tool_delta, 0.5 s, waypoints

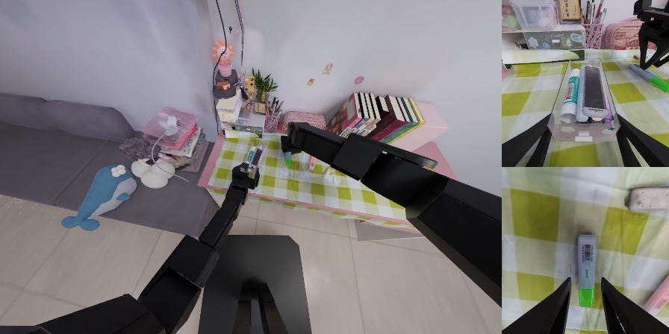R 185 559 412, 1 99 11, 100 -1 -3, 36. L -3 563 326, 30 25 92, 95 0 -31, 71. Base. Camera 598, 0 86 51, 100 0 0

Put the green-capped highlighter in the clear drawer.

R497501520500500500499 L500500500500500500489 B500500500
